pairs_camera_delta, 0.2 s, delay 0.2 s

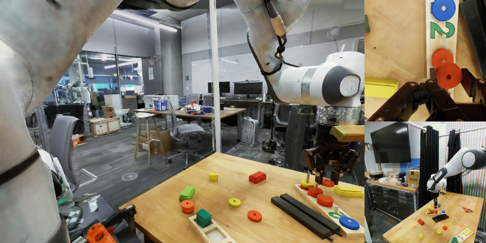R 415 169 523, 2 98 19, -100 1 6, 36. Camera 366, -3 -98 -20

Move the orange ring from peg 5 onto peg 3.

position x=+0 y=+13 z=-2 rotation rx=+0.9 ry=-1.2 rz=-0.2 grip=-36
